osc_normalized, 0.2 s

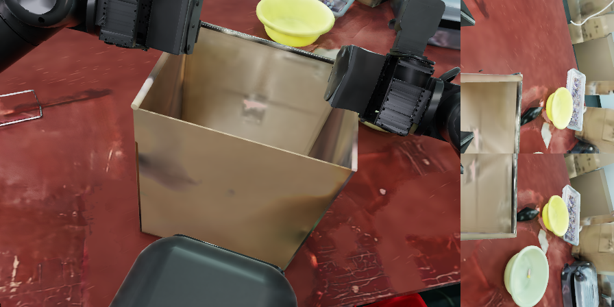R 583 -146 501, 84 7 -54, 3 -100 -8, 104. L 570 229 531, 84 8 -54, 6 -100 -5, 104. Camera -14 -24 910, 64 11 -76, 27 -96 9

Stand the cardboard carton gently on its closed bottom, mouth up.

done
